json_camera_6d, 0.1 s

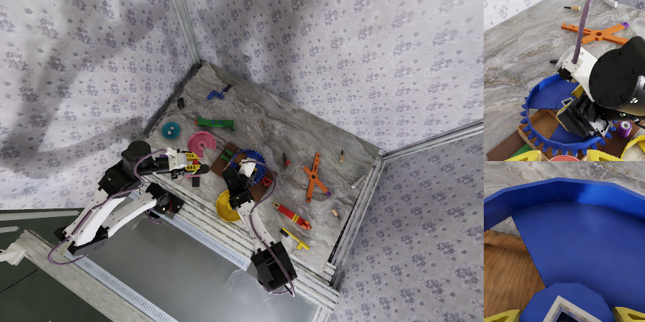R 28 28 876, 27 -55 79, 93 36 -7, 40. L -161 6 655, 91 -8 40, 18 96 -22, 19. Camera 942, 0 -23 -97
{"right": {"position": [0.028, 0.028, 0.876], "rotation": [0.241, -0.753, -0.612, 0.932, 0.356, -0.072], "gripper": 0.040}, "left": {"position": [-0.161, 0.006, 0.655], "rotation": [0.372, -0.271, -0.888, 0.177, 0.960, -0.219], "gripper": 0.019}}

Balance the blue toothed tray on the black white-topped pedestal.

{"right": {"position": [0.026, 0.029, 0.873], "rotation": [0.241, -0.755, -0.609, 0.931, 0.357, -0.073], "gripper": 0.000}, "left": {"position": [-0.161, 0.006, 0.655], "rotation": [0.372, -0.270, -0.888, 0.174, 0.960, -0.219], "gripper": 0.000}}
